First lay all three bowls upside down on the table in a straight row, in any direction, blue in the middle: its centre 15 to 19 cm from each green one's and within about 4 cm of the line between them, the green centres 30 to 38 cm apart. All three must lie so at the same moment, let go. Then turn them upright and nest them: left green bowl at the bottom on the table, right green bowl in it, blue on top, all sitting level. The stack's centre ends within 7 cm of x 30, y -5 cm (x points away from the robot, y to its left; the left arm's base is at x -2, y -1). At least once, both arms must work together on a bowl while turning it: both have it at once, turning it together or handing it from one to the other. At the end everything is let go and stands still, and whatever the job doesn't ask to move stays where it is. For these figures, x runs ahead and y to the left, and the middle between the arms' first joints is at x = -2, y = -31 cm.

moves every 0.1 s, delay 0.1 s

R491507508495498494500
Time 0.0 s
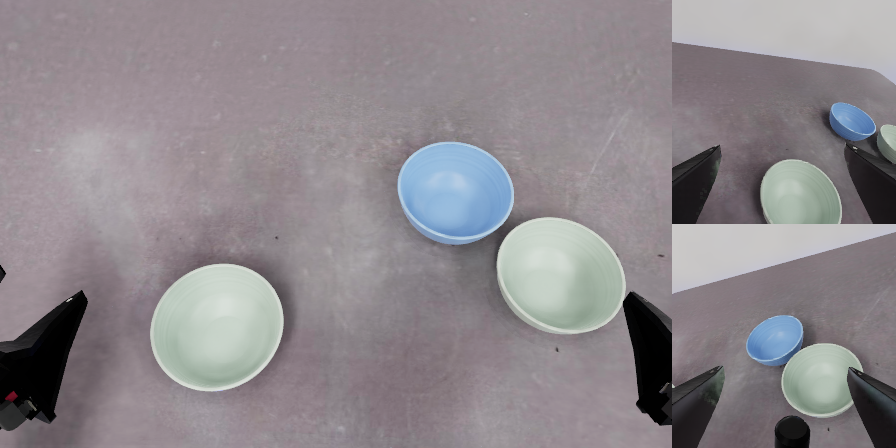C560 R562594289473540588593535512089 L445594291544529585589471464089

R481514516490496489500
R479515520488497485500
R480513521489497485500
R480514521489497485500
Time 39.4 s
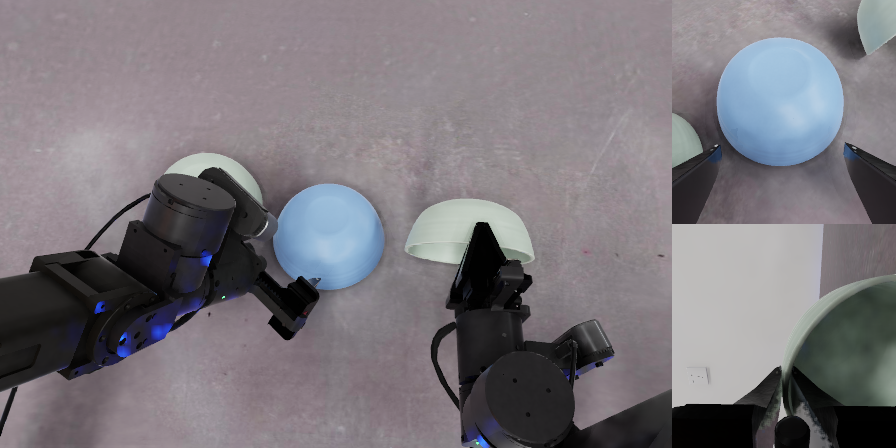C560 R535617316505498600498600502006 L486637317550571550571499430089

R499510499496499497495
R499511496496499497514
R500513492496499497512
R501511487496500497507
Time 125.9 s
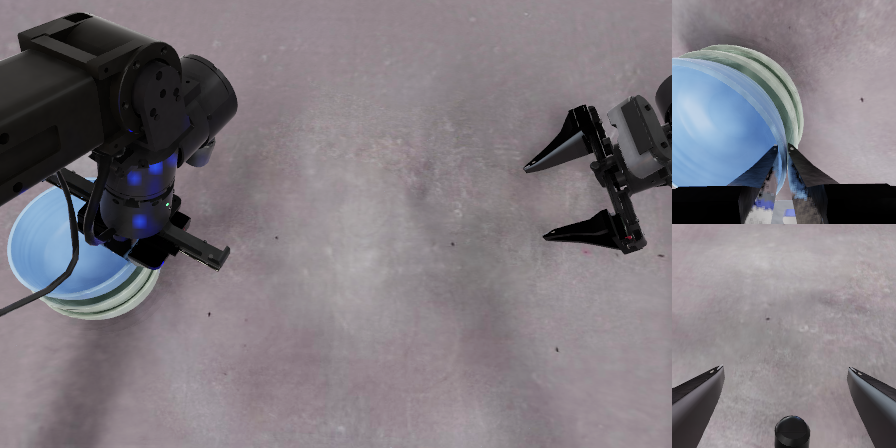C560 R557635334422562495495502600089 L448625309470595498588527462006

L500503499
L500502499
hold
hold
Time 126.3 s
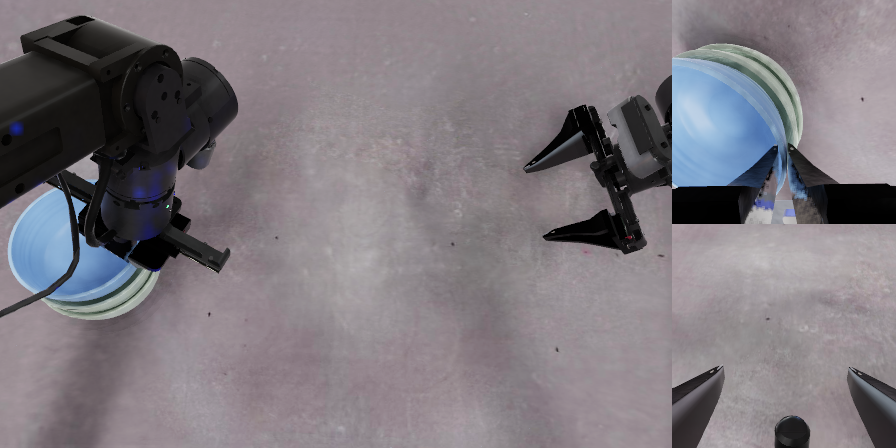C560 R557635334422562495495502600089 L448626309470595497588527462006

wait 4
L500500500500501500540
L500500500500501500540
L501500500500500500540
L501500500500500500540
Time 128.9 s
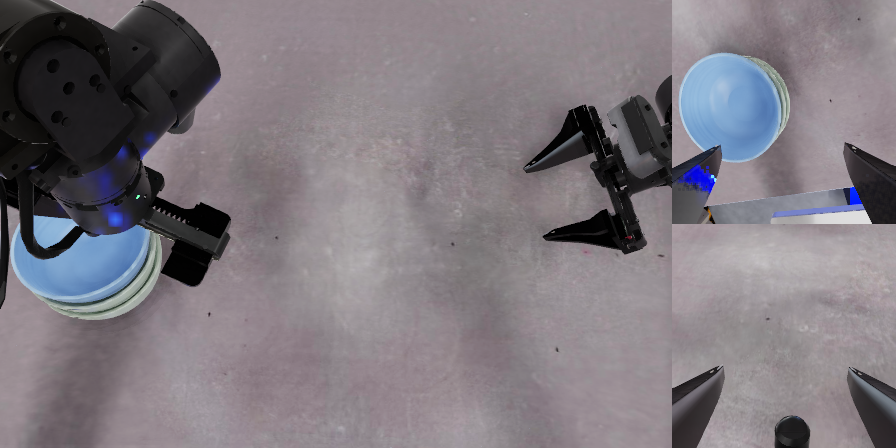C560 R557635334422562495495502600089 L455604306481596520591525467088

hold
hold
hold
hold
hold
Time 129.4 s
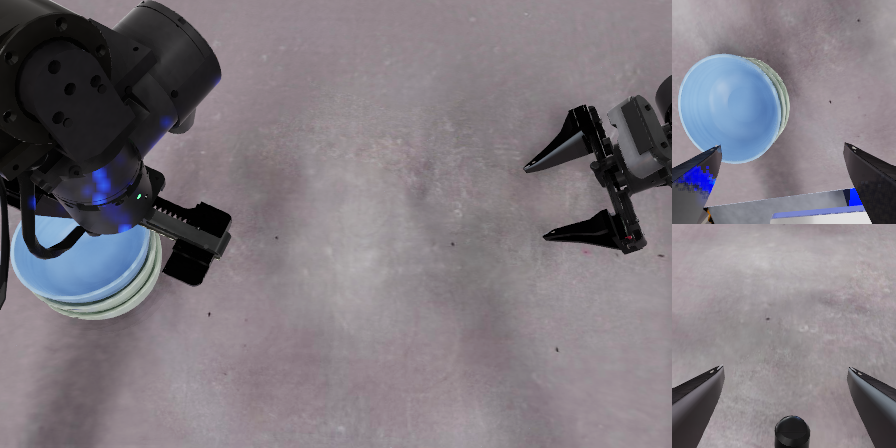C560 R557635334422562495495502600089 L455605306482596521591525467088

hold
hold
hold
hold
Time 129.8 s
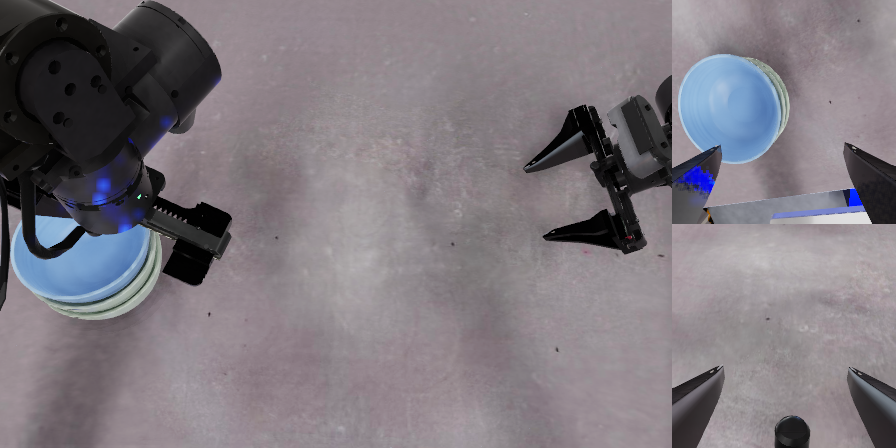C560 R557635334422562495495502600089 L455605306482596521591525467088

hold
hold
hold
hold
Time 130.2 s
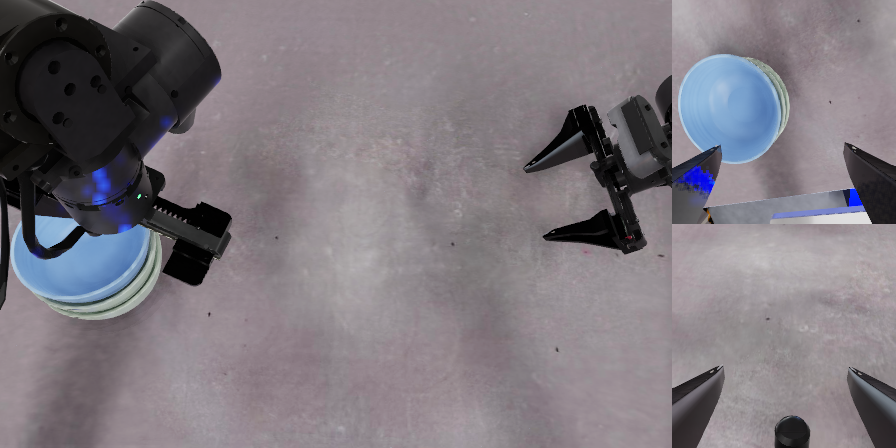C560 R557635334422562495495502600089 L455605306482596521591525467088

done
